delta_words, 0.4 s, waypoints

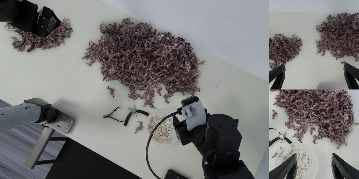R 154 570 11, -24 77 59, 91 -4 42, 57. L -248 439 267, 23 88 41, 89 -2 -46, 98. Camera 753, 0 99 15, 100 0 0

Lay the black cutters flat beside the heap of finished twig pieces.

R left 80 down 32 near 8 tipaway 4 ccw 18 tipleft 3 close 11
